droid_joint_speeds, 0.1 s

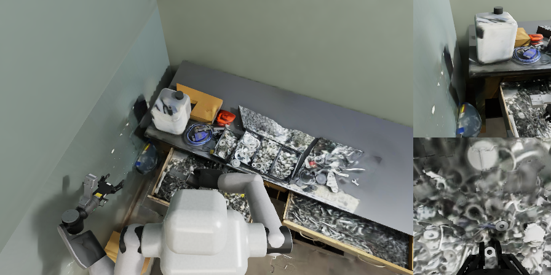R joints 49 -2 -109 -57 81 46 -23, 318 85 -181, 14 9 -99, 86 -50 7, 15. L joints 44 17 -59 -120 -14 25 -69, 268 426 159, 77 -31 -56, -39 -92 -3, 70. Camera -18 -11 1293, 40 0 -91, 0 -100 0

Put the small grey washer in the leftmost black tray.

[0.00, -0.02, 0.00, 0.02, 0.03, 0.07, -0.03, 0.85, 0.00, 0.00, 0.00, 0.00, 0.00, 0.00, 0.00, 0.00]
